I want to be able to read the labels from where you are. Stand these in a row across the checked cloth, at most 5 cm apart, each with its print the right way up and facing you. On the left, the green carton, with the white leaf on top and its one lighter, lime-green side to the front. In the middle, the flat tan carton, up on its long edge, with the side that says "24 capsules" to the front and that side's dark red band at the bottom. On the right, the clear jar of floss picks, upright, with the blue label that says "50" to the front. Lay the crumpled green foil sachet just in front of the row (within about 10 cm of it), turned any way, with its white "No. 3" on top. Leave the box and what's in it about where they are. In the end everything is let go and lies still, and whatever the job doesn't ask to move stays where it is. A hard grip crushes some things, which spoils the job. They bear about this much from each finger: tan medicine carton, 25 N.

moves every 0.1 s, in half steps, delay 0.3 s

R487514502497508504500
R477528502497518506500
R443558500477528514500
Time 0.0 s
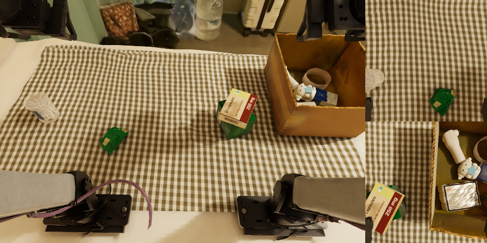C557 R567563339499587550600501500090 L430563343501588548600501496090

R418574494462538522500
R412570495447548523500
R419570490433556521500
R435558491434560509500
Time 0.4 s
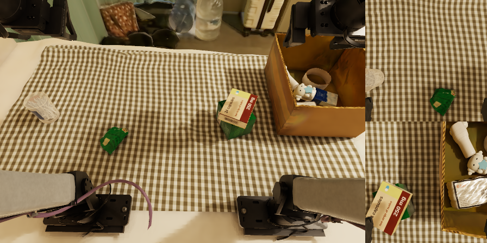C557 R560569340498589545600505495090 L430563343501588548600501496090

R443550490437560499500
R451562490445552489500
R459574491452546484500
R479574482464528484500
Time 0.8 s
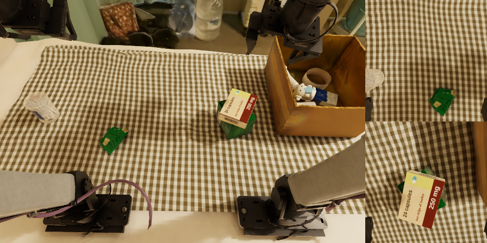C557 R545580344495598518596510473090 L430563343501588548600501496090

R496562477476516488500
R508536475487508492500
R511518482493504493500
R508502487497502495500
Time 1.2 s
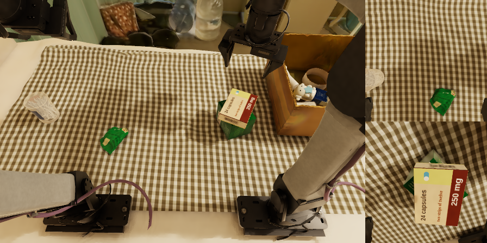C557 R537592345500600496590498456090 L430563343501588548600501496090

R508498487497502495500
R509498485495502495500
R509498483495502495500
R509498483495502495500
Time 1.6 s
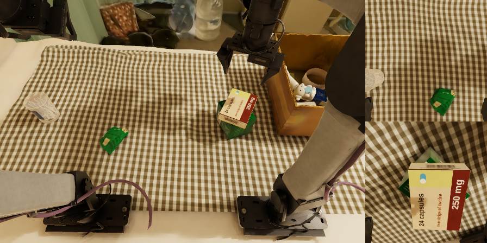C557 R537595345501600494589497455090 L430563343501588548600501496090

R509498483495502495500
R509498483495502495500
R509498483493502495500
R509496483495500495500
R507496485495500495500
R507496485495500495500
R507496485494500497500
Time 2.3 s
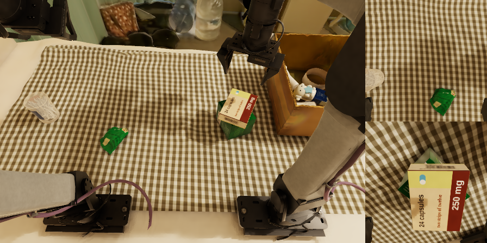C557 R537596345501600494589496454090 L430563343501588548600501496090

R505496485494500497500
R504496487
R504496487
R504496487
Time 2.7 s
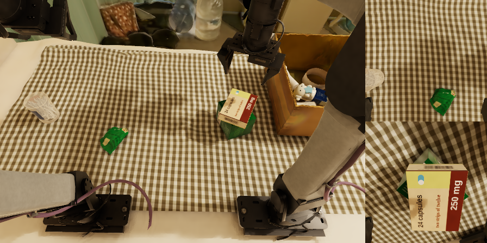C557 R537596344502600494589495454090 L430563343501588548600501496090

R504496487
R504496487
R504496489
R503496492
R501498496
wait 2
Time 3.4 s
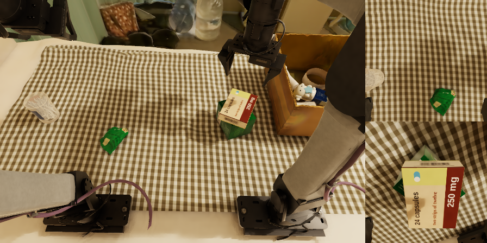C557 R538595343503600492588494454090 L430563343501588548600501496090

hold
R501506504508500501500
R505512509512502500500
R503528509514504500500
R500536514514504500500
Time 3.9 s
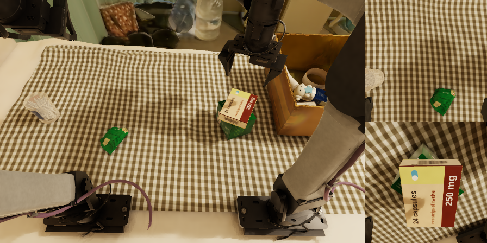C557 R538595343503600491588493454090 L430563343501588548600501496090

R499544516512504502500
R497546518512502502500
R497546518512500502500
R497544518512500502500
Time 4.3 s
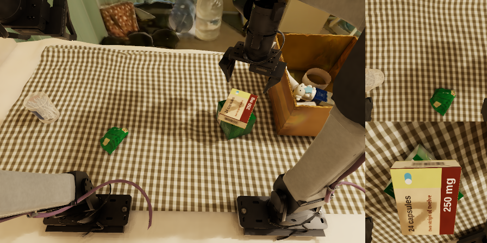C557 R539600341504600492588493453090 L430563343501588548600501496090

R497544518512500502500
R497546516510500504500
R499544508506500503500
R499542504502500500500
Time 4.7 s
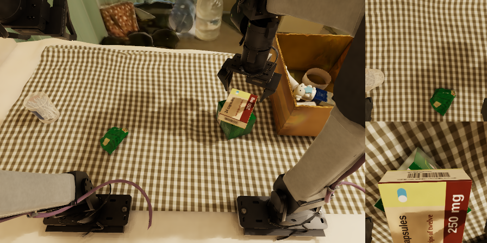C557 R539608340504600492587492452090 L430563343501588548600501496090

R499528506504500501495
R498518510504500501495
R498512512504500501494
R498508510504500501494
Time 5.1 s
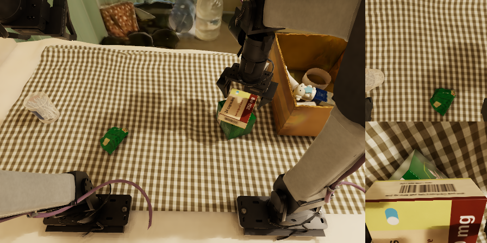C557 R539614339504600491587492452089 L430563343501588548600501496090

R499508508502500500494
R499508508502500500494
R499508506502500500494
R499508506502500500494
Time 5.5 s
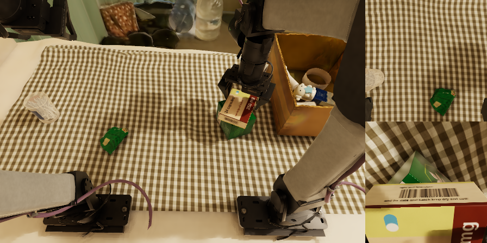C557 R539615339504600492587492452080 L430563343501588548600501496090

R499508506502500500494
R499508506502500500495
R499508506502500500495
R498484502500502502507
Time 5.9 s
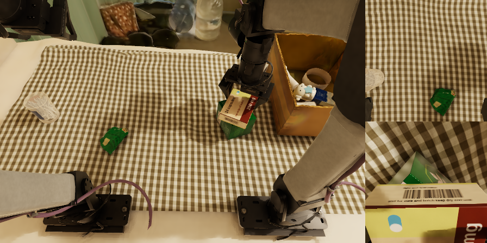C557 R539615339504600492587493452075 L430563343501588548600501496090

R498460498
R482434511507510509500 L519508509502512490500
R468412523515516517500 L537514521503524482500
R444416543533530532500 L562524531507538471500
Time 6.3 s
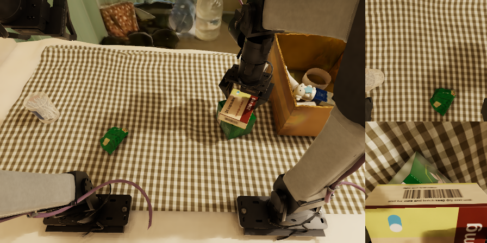C557 R539615339504600492587493452075 L430563343501588548600501496090

R425428556545538542500 L578528540510548463500
R415444567553544548500 L594534545512558455500
R412456576556546550500 L603534548513566449500
R413464580558548553500 L608536547513568445500
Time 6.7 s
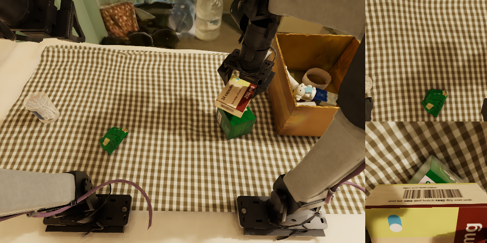C557 R536606344498600503583503444075 L435567344513587547599492487090

R416460587560550553500 L608536545513568445500
R417454591564550554500 L607534539515566446495
R419448596566550552500 L608530535516566444495
R421446592566550552500 L604528532514566444494
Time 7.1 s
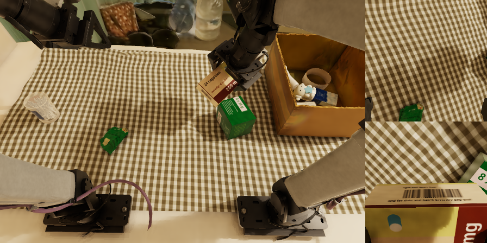C557 R525603351483595528566532432075 L448576351545581539587470461090

R426444589566550550500 L600526529512564443494
R434446578561544547500 L593524528509558447494
R441446569556540542500 L585516525510550451494
R454454555541528531500 L566506519507538461494
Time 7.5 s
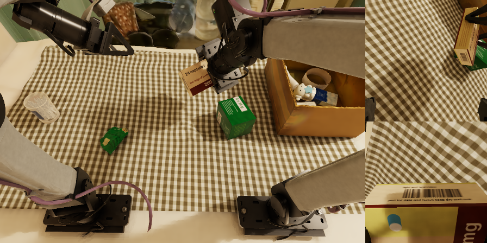C557 R513604358475581553542558431075 L462585357572566521562452439083

R463472538529518521500 L550504515503528470494
R479480529520512514500 L531492507502516478494
R488484522515508509500 L521484497501508484494
R492482521511506506500 L515480493498504487494
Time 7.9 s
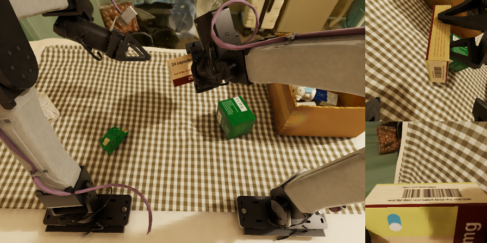C557 R505602363474565571522576438075 L473593363586552503537444426074

R493482519511502506500 L514480492498504489494
R493484517510502504500 L514480492498504489494
R491484515510500504500 L512480492496502489494
R493484515508500503500 L511482494496502489494
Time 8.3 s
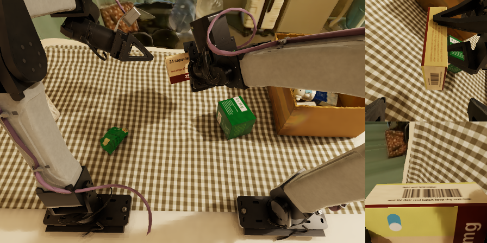C557 R504602365475562574518578440075 L475594364587549501532444424066

R491486515508500503500 L511482494496502489500
R491486515508500503500 L511482494496502489500
R491486515508500503500 L511482494496502489500
R491484515508500503500 L511482494496502489500
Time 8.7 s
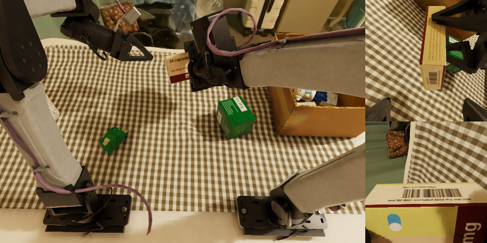C557 R504602365475562574517578440075 L475594364588548500531444423058

R491484515508500503500 L511482494496502489500
R492484513508500503500 L511484494496502489500
R492482513508500503500 L511484496496502489500
R492482513508500503500 L511484496496502489500
R494484513508500503500 L511484496495502491500
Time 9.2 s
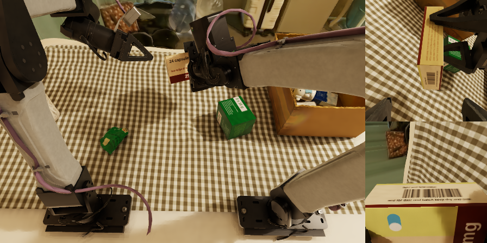C557 R503602365475562574517578440075 L475594364588548500531444423057

R494482513508500503500 L511484496495502491500
R494484513508500503500 L511486496495502491500
R494484513508500503500 L511486494495502491500
R494484513508500503500 L511486494495502491500
R494484513508500503500 L511486494495502491500
R494484511508500503500 L511486494495502491500
R494486511508500503500 L511486494495502491500
R494486511508500503500 L509488495495500491500
R494486511506500503500 L507492497497500493500
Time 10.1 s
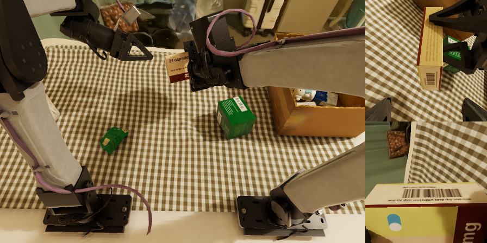C557 R503602365475562575517579441075 L475593364588548500531444423057

R494488509506500503500 L504498499
R494488509506500503500
R494488509506500501500
R494488509506500501500
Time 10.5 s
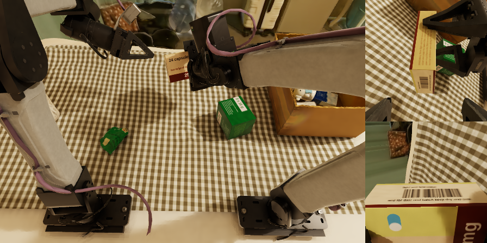C557 R503602365475561575517579441075 L476592363589545499529442423057

R497494506504500501500 L514516513499500496500
R500500500500500500500 L526532527501500494500
L552538525503500492500
L572538516505498495500
L576534505
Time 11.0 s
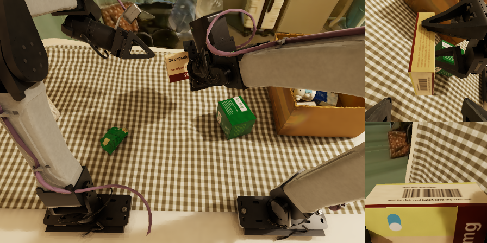C557 R503602365475561575517579441075 L477592364590544499527442423057

L568524504506496499500
L547504508510496500495
L532496512512494502495
L521494506510496502494
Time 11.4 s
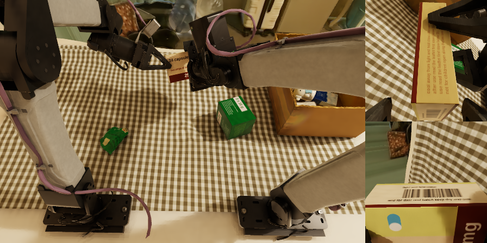C557 R503602365475561575516579441075 L489602362590542494524438425057

L516494501508496503494
L508492503508496503494
L501488504508496503494
L497486508510496504494
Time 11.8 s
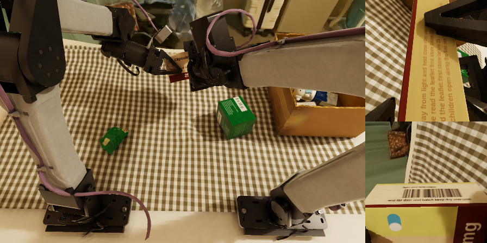C557 R503602365475561575516579441075 L495605361591542494523438425050

L495486505510496504494
L495486505510496504494
L495486505510496504494
L495486505510498504494
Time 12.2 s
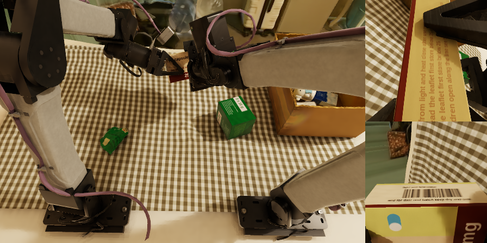C557 R503602365475561575516579441075 L496605361591542493523437426042

L495488505510498504494
L495488505510496504494
L497486506510496504494
L495488505510496504495
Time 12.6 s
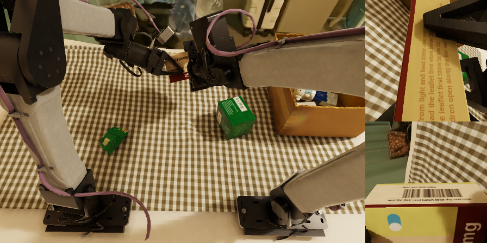C557 R503602365475561575516579441075 L496605361591542494524437426033

L495488505510498504500
L495488505510498504500
L495488505508496503500
L495488505510496504500
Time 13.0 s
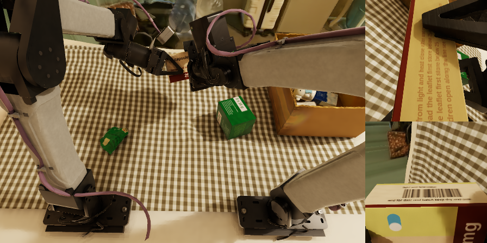C557 R503602365475561575516579441075 L496605361591542494524437426028

L495488505508498503500
L495488505510498504500
L495488505508498503500
L495488507510498504500
R500498502500500500515 L495488507510498504500
R500498502500500500515 L495488507510498504500
R500500502500500500509 L495488507510498504500
L495488507510498504500
L497488508510498504500
L497488506508498501500
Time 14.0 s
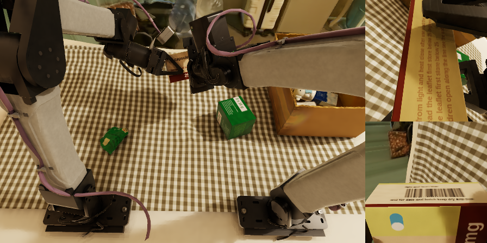C557 R503602365475561575516579441089 L496605361591542494524438426028

R509494483 L497490504506498501500
R516484468494500497500 L497496504
R528474446494494489500 L497498504
R535464429493488481500 L497498504
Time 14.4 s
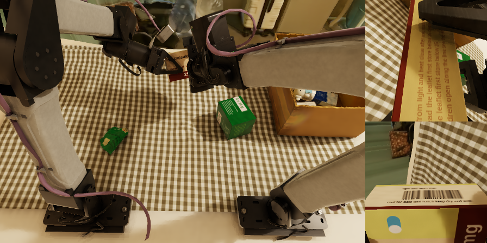C557 R503601366475560576516580442089 L496604361590543495525439424028

R555460451496476465500 L498512510514504502500
R573466478495468448500 L500526514524510504500
R580482508491470444500 L500536524540516505500
R575486523493474448500 L501542531552522507500
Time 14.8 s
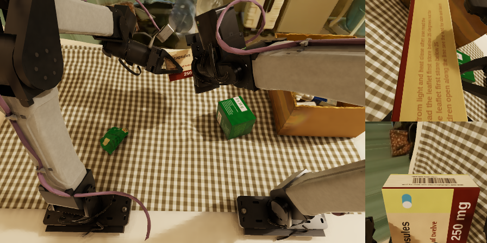C557 R506595360475561575521580443089 L496604361590543495525440424028

R554492517492480462500 L502554537561526509500
R539498511492486474500 L503558539567530510500
R520500501492490486500 L505562539570532508500
R507496497495494493500 L507564540570534508500
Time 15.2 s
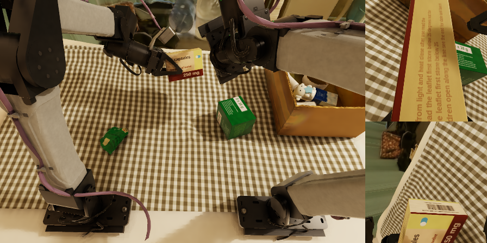C557 R518590363483565574544572447089 L496606364589545497520455413028

R499498496496494497500 L508574534560530506500
R499500496 L507582530550524505500
R499500496 L506580515528516503500
R499500496 L504578503510508502500
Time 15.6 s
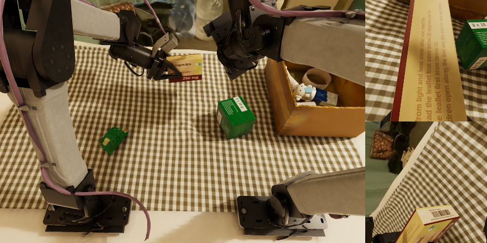C557 R522590365486567573552567448089 L496613368587549499507484401028

R499500496 L503560494
R499500496 L501544492
R499500496 L503532494
L503528494
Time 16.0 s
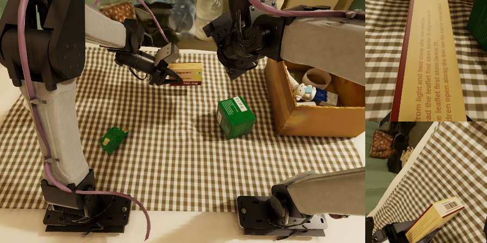C557 R522590365486567573553567448089 L497621371586550500500499400028

L501528492
R500496500 L501528492
R500496502 L501528492
L501530492
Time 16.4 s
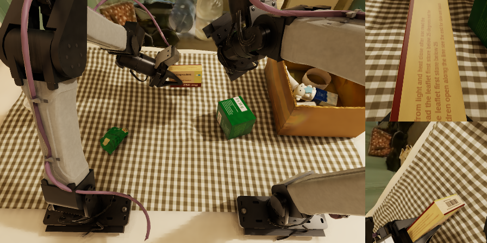C557 R522590364485568571553566448089 L497622371586550500500500400028

L501530492
L501530492
L501528492
L501528492
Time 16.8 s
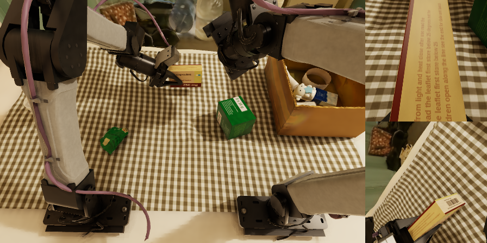C557 R522590364485569571553566448089 L497622371586550500500501400028

L501526492
L501522492
L501522492
L501520492
L501514496
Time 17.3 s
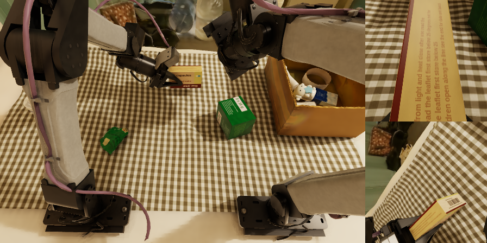C557 R522590364485569571553566448089 L497623371586550500499500400028

L501512496
L501512496
L501512496
L501512496
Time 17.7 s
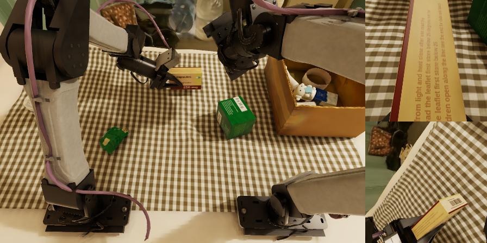C557 R522590364485569571553566447089 L497625371586551499499499400028

L501512496
L501510496
L500508498
hold
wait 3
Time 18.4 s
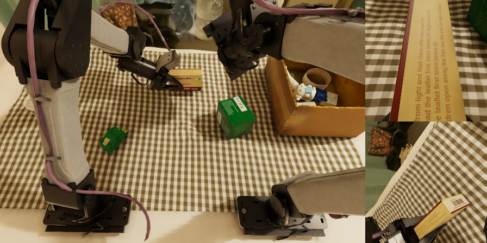C557 R522590364485569571553566447089 L497626370586551498499498400028

L497510504502500500500
L497520506504500501500
L495526505
L493528503
L493524503
L493518503
L493514503
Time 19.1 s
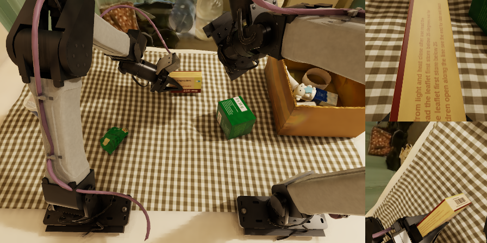C557 R522590364485569571553566447089 L497629370586551498499499400028

L493510503
L493506503
L493502503
L495500503498498500522
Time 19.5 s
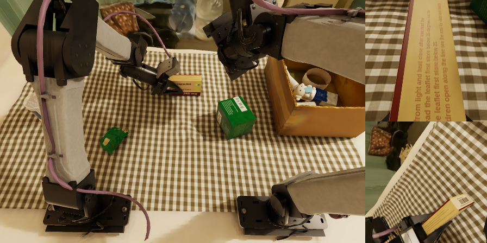C557 R522590364485569571553566447089 L497632370586551498498499400028

L496500501498498500522
L495500503498498500513
L493500503
L493500503
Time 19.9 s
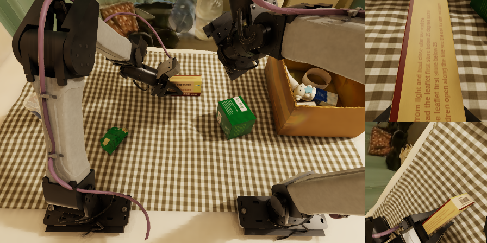C557 R522590364485569571553566447089 L497633370586551498498500400042

L496500501
R501504496502490490500 L488474498
R501510492503480482500 L480448497498502498500
R505514481507464469500 L467420490496502497500
R512520468509452459500 L455394488496502497500
R521530439507440448500 L436360493496498497500
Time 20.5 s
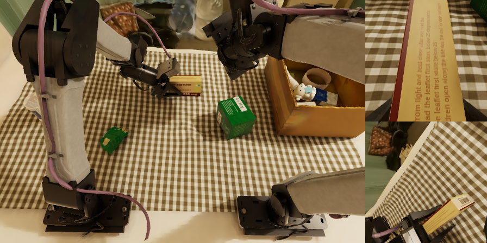C557 R522590364484568571555566449089 L497633370586551498498499400049

R524530421506434444500 L428344494496496499500
R527530403504430442500 L417358496488480512500
R531536392500428441500 L410380493477464527500
R537546379498428439500 L421412486472458532500
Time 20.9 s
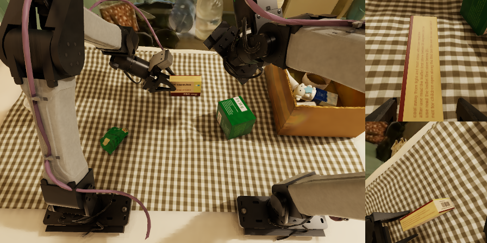C557 R525593360484569571575555463089 L490622370585552497498497400049

R539550371496426438500 L431434488470454533500
R541556359494426440500 L449446491479464525500
R542560353494428442500 L460448495487472518500
R540566363496440453500 L470456499494482511500
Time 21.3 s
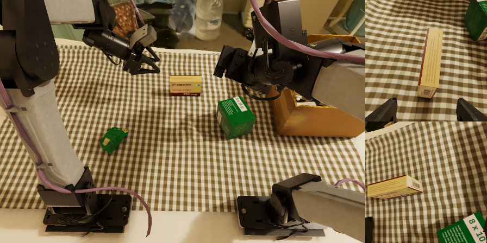C557 R531595346483570569594532491089 L478606371579560505512493401049

R534570374499450461500 L478462500497486506500
R521572416494466477500 L484466499499490504500
R507568450492480488500 L486468498500492502500
R496556475489488496500 L488466498502492502500
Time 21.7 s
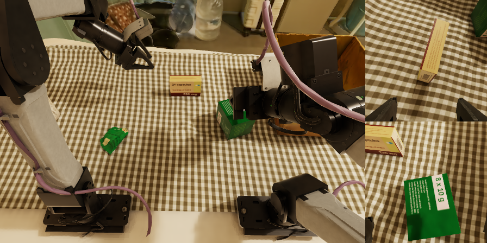C557 R539599327482571569598506519089 L474603370573568509523487404049

R491536482492490501500 L488466500504494501500
R488516488497490504500 L488466500504494501500
R488512490497492504500 L490466500504494501500
R490514490497492504500 L490466500504494501500
